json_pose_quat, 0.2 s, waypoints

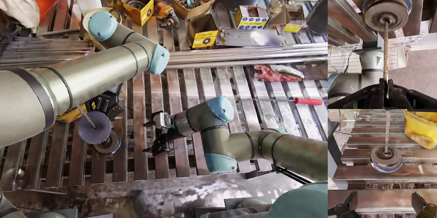R 293 16 62, 0 72 -70, 100 0 0, 88. L 306 161 157, -89 31 -34, -33 -94 -1, 8. Camera 73 -15 776, 42 -6 -91, -6 -100 3
{"right": {"position": [0.293, 0.016, 0.062], "rotation": [0.275, -0.652, -0.651, -0.274], "gripper": 0.088}, "left": {"position": [0.306, 0.161, 0.157], "rotation": [0.099, -0.806, 0.136, 0.568], "gripper": 0.008}}

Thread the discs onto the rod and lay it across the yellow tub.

{"right": {"position": [0.293, 0.016, 0.061]}, "left": {"position": [0.306, 0.160, 0.152], "rotation": [0.099, -0.805, 0.137, 0.568], "gripper": 0.000}}
